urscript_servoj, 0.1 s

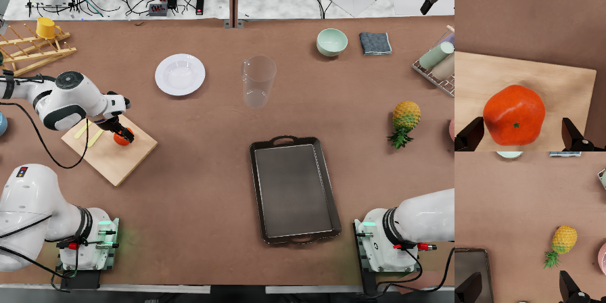R joints 4 -1 -8 -90 1 83 -7, 520 -545 477, -10 1 -99, 8 -100 -2, 89. L joints 88 34 -88 -159 58 143 -22, 344 441 66, -3 -6 -100, -51 -86 7, 89. Camera -89 14 1026, 36 2 -93, 0 -100 -2
servoj([0.0784, -0.0117, -0.1362, -1.5644, 0.0226, 1.4501, -0.1211]) # right
rq_move(1) # right
servoj([1.5392, 0.5853, -1.5277, -2.7710, 1.0187, 2.5026, -0.3813]) # left
rq_move(1) # left

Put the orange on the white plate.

servoj([1.4259, 0.5138, -1.4261, -2.7571, 1.0846, 2.5582, -0.4509]) # left
rq_move(0) # left
